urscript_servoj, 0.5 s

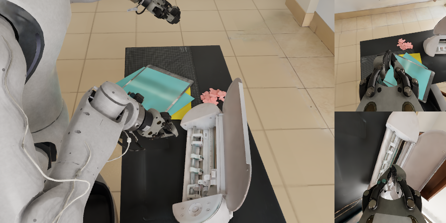R joints -64 -40 26 -129 -108 -25 64, 358 -113 138, 70 18 -69, 66 20 72, 0. L joints 93 -48 -99 -122 43 -1 -52, 458 309 262, 78 -24 -57, -29 -96 1, 0. Camera 220 -718 808, 14 71 -69, 98 -19 0
servoj([-1.1158, -0.7041, 0.4510, -2.2574, -1.8774, -0.4329, 1.1115]) # right
rq_move(255) # right
servoj([1.6183, -0.8437, -1.7225, -2.1379, 0.7518, -0.0170, -0.9080]) # left
rq_move(255) # left

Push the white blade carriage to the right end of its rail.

servoj([-1.1693, -0.8199, 0.5067, -2.0914, -1.9568, -0.2040, 1.2702]) # right
